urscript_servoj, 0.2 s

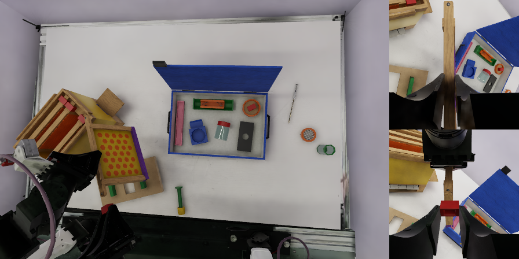R joints 91 83 76 -1 60 -22, 157 72 353, 87 49 -6, 46 -75 47, 25. L joints -42 79 96 -69 -32 -73, 286 135 318, 75 6 -66, 47 -75 46, 14. Camera 327 -194 896, 5 13 -99, 4 -99 -13
servoj([1.5884, 1.4404, 1.3351, -0.0092, 1.0449, -0.3908]) # right
rq_move(192) # right
servoj([-0.7387, 1.3815, 1.6781, -1.1958, -0.5628, -1.2680]) # left
rq_move(220) # left

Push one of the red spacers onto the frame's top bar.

servoj([1.5680, 1.4652, 1.3304, 0.0489, 1.0196, -0.4176]) # right
rq_move(255) # right
rq_move(255) # left
